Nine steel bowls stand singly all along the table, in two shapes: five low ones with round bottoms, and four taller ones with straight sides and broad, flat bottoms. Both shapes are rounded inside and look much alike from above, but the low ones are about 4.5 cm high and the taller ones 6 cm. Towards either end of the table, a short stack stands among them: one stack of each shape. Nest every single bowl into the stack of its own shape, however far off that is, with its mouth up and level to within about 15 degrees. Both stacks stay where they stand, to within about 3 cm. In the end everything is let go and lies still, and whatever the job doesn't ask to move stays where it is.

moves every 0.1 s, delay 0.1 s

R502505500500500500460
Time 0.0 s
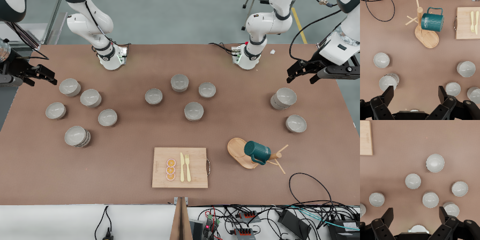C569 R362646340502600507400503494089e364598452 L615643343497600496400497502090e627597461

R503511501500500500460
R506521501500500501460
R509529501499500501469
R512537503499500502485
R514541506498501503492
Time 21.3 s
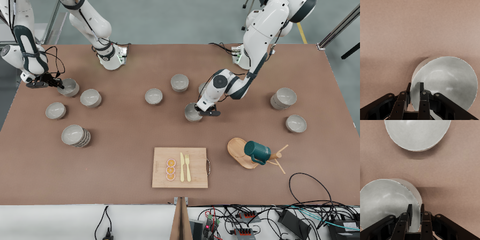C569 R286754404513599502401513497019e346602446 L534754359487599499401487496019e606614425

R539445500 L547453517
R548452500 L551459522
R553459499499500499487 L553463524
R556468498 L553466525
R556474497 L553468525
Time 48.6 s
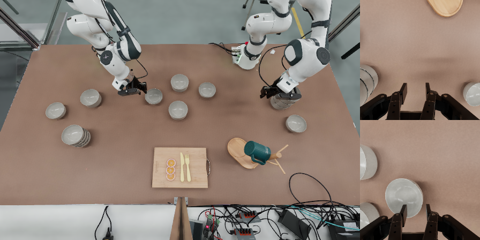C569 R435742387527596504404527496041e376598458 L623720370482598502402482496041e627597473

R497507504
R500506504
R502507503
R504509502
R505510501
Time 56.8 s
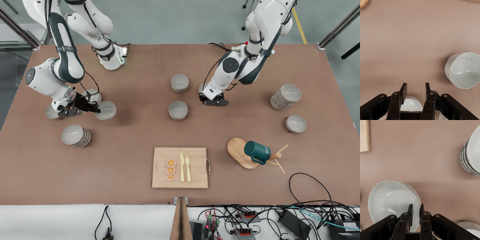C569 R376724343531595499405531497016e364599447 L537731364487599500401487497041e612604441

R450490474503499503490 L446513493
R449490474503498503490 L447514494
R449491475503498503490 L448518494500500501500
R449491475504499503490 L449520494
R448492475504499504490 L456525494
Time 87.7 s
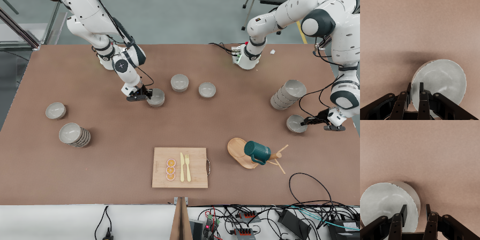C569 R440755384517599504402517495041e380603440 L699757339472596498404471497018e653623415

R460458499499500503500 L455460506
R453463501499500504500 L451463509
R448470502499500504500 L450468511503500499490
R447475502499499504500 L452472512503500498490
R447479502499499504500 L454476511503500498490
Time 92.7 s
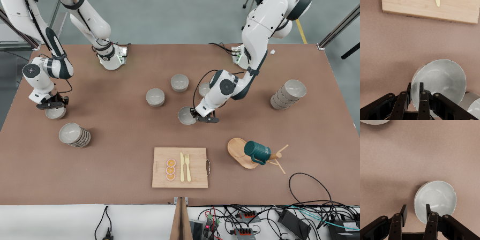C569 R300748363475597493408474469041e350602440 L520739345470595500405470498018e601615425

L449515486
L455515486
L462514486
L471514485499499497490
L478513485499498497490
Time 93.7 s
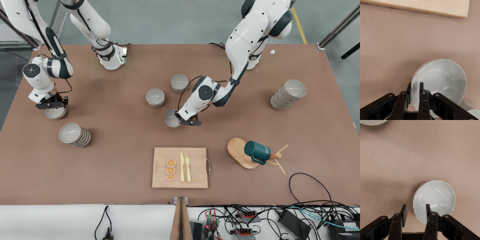C569 R299748362474596493408473471041e350602441 L499748344469595501405469498018e590627418

L493510488498499497490
L493509488498499497490
L493507488498499497490
L493504488498499497490
L494502488497499497490
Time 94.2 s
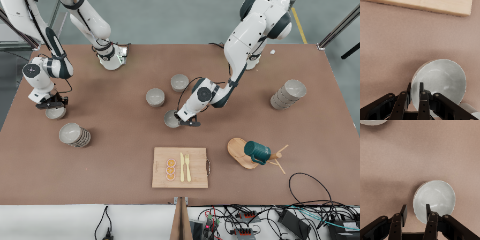C569 R299748362474596493408473471041e350602441 L498751344469595502405469498018e589629417

L494501488497499497490
L495501488498498497490
L495501488498498497490
L496501488498498497490
L496501488498499497490
L496501489498499497490
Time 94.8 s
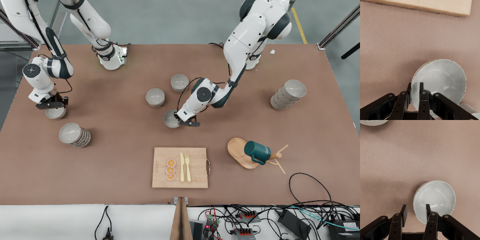C569 R300748362474596493408473471041e350602441 L498751344469595501405469498018e588629417

L496501489498499497490
L496501489498499497490
L496501489498499497490
L496501489498499497490
L496501490498499497490
L497502493
L499501497
hold
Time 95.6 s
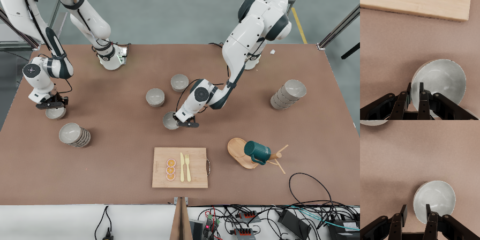C569 R300748362474596493408473471041e350602441 L496751341471596499404471498018e587631417

hold
L502499500
L502499500
hold
hold
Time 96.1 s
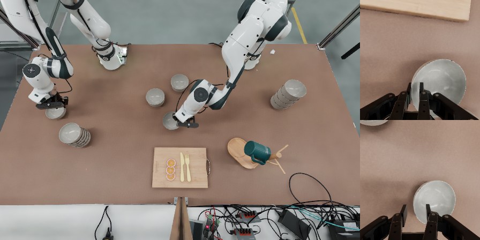C569 R300748362474596493408473471041e350602441 L496751341471596499404471498018e587631417

hold
hold
hold
hold
hold
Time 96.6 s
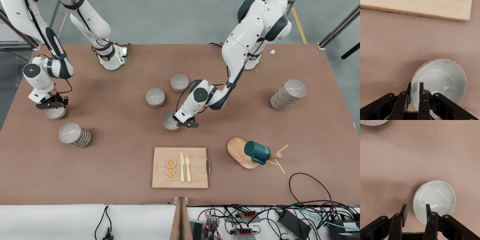C569 R300748362474596493408473471041e350602440 L497751341472596499404472498018e587631417

R498510500
R495519500 L500500499
R493526500 L500506499499499499490
R491530500 L499512498
R490528499 L499517499
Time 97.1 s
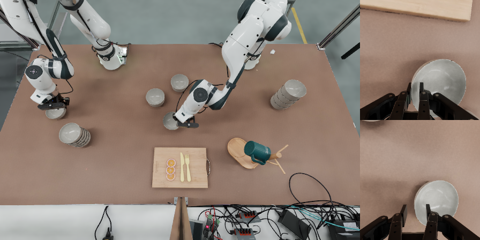C569 R299752363474596493408473471041e348603438 L497752341473596499404473497018e587632417

R491524498 L498519498
R493517497 L497517497
R495511496 L497513496
R496505496500499501460 L497507495498500501523
R498502497500499501460 L497503496498500501523
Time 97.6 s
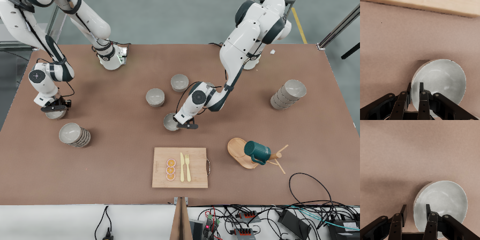C569 R297760363475597493408474471040e343607432 L497758342474597500403474497018e585634416

R498500498500499501460 L497500496497500502523
R499499499500500501476 L498499497498500502515
R500500499500500501482 L499500498
R499500499500500501482
R499500499500500501482
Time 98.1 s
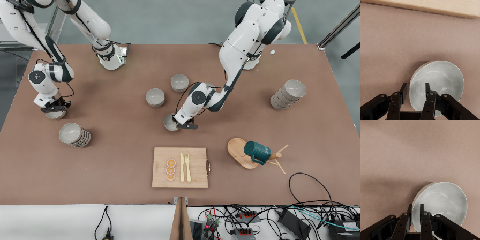C569 R297760362475597493408474471017e343608431 L497758341474597499404474497041e585635415

R499500500
R499500500
R499500500
R499500500 L501502501
R499500500 L501502502
R500494499 L503496503
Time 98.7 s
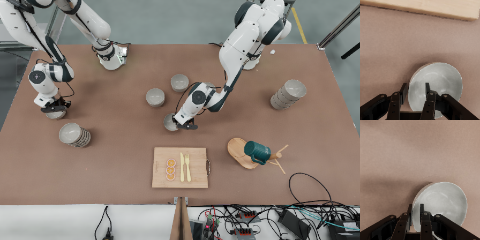C569 R297760363474596494408474471017e343608431 L496758340473596498404473497041e585635415

R500488499 L504490503
R502477497 L507478504
R504467496 L509467505
R511456493 L507456511500501499500
R517449492 L505450520
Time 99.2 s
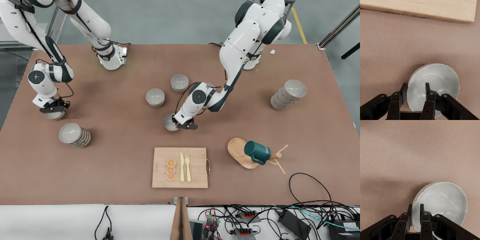C569 R296757360474596493408473472017e344607432 L496755339472596496404472497041e585634416

R522446491 L500452531502501496500
R525448491 L495456540503500495500
R527451490 L490465546502500495500
R529455489 L488472547502499494500
R530457487 L488479547502499494500
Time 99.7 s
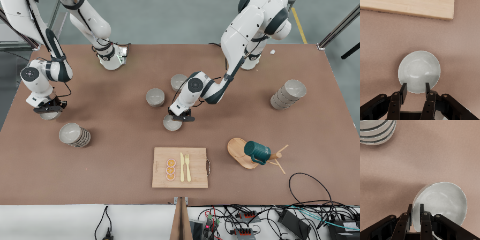C569 R303743353473596492408471472017e351602440 L490740347473596497404473498041e586627422

R531459486 L489483546502499493500
R532460485 L489486544501499494500
R532461484501498498490 L489487543501499494500
R533462484501499498490 L489489543501499494500
R533463484501499497490 L489490543501499493500
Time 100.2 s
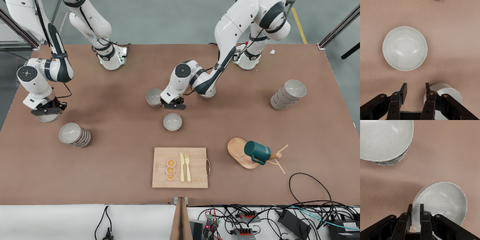C569 R313731345472596492409471472017e357600444 L480737363477597498403477498041e582624429

R535464484502499497490 L488492543501499493500
R535465483502500497490 L487494542501499494500
R537467482502500497490 L486498539501500494500
R538468481501501497490 L485503536501500495500
R539471481501501497490 L487511527500499495500
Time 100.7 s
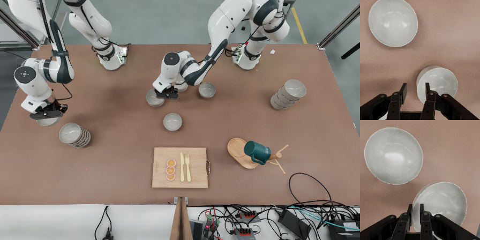C569 R323720336472596492409471470017e360600444 L472737379482598500402482498041e578624434

R539473480501501497490 L489519519500499496500
R540477479502501497490 L493523509500499497500
R541481477502501496490 L494523501
R542488474502501496490 L495515495
R543495472502501495490 L495507494
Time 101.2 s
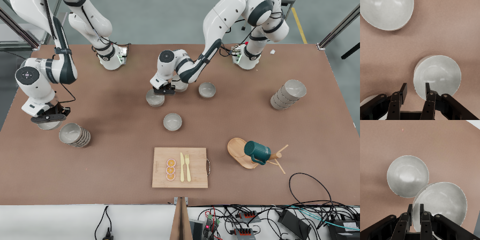C569 R335711327470595490410469471017e362600443 L469744387485599501401485498041e575626435

R540506473503501495490 L496500495
R535513477503501496490 L496497496
R528515482503501496490 L497497496
R520516487503500497490 L497497497
R514514492503500498490 L498498497
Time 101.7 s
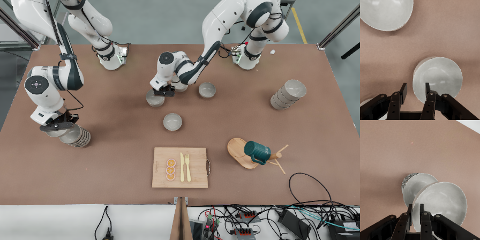C569 R347714318473596491409471471017e362603435 L469745386485599500401485498041e574628435

R510512495 L498498497
R508509496 L498498497
R507506497 L498498497
R506505497 L498498497
R505505498 L498499498
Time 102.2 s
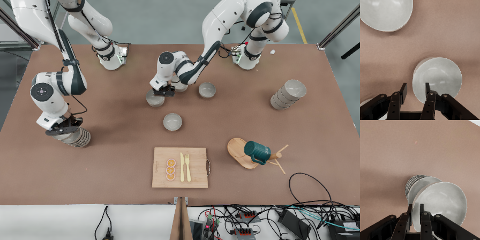C569 R349719317474596493408473472017e361605431 L468745386484599500401484498041e574628435

R505506497
R504506498
R504504498
R504502498
R504499499
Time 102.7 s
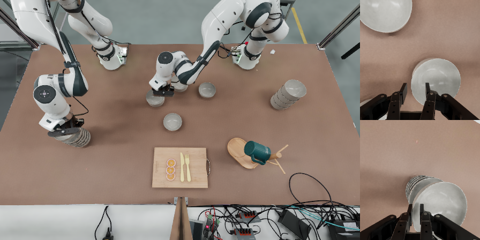C569 R350722316474596493408473472017e361606429 L468745385485599499401485497041e573628435

R504498499
R504497499
R504497499
R504497499
R503497499
R502497499
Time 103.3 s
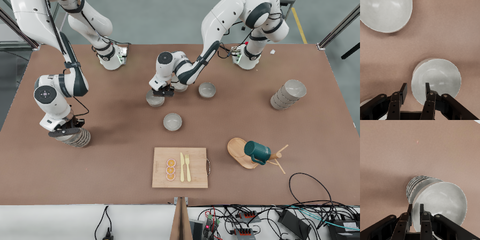C569 R350722316474596493408473471017e361606429 L468745385485599500401485497041e573628435

R500498500
hold
R498499502
R498499502
R498499502
R498499502
R498499502
R498499502
R499499502
hold
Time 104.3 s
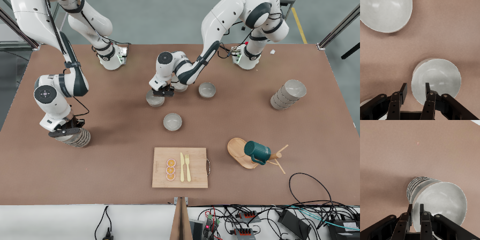C569 R351722316474596493408473471017e361606429 L468745385485599500401485497041e573628435

hold
hold
hold
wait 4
R499499499 L500509503
R499499498501500499490 L499520505
